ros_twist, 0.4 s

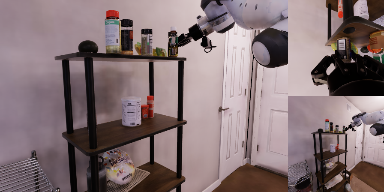R 812 -262 409, 81 35 -47, -40 92 0, 52. Camera 119 540 293, 75 -64 -15, -65 -76 -1

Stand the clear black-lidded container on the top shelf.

twist: {linear: {x: -0.001, y: -0.001, z: -0.024}, angular: {x: 0.00, y: 0.00, z: 0.00}}
gripper: {position: 0.012}
